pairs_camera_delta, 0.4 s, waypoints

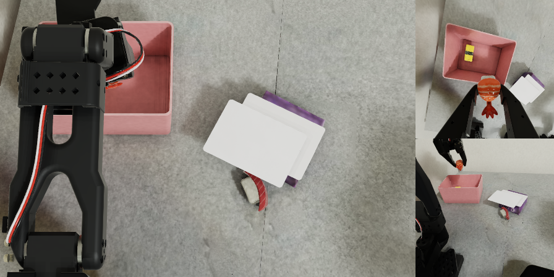R -85 -70 603, 1 -5 100, 97 -23 -2, 21. Camera 675, 0 -35 -94

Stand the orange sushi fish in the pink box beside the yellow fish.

position x=-12 y=-12 z=+26 rotation rx=+4.2 ry=-2.4 rz=+14.0 grip=-10
